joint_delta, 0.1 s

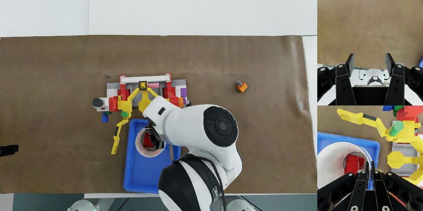R joints 2 2 35 -108 22 123 -65, 450 38 254, -3 42 -91, 100 7 0, 7. L joints -38 -37 31 -125 19 92 -14, 388 484 308, 0 1 -100, 9 -100 -1, 58. Camera 459 2 858, 12 0 -99, -1 -100 0

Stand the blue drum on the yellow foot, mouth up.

R514577500575441502547493 L500500500500500500500501
